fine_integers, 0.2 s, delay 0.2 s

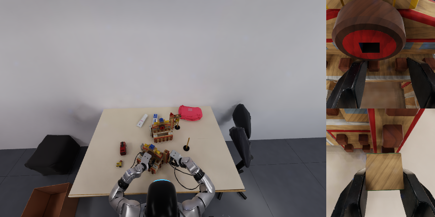R 316 -64 77, 34 62 -70, 88 -48 -1, 31. L 322 76 94, 74 -44 -51, -51 -86 0, 45. Camera -61 -8 1004, 70 1 -72, 2 -100 1
31554,-6427,7684,-22250,-13121,-9208,3087,32228,7599,9376,24342,-6627,13903,4540

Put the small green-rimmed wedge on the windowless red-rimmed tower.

31985,-6931,7670,-22482,-12959,-9270,0,32236,7572,9391,24328,-6598,13903,0
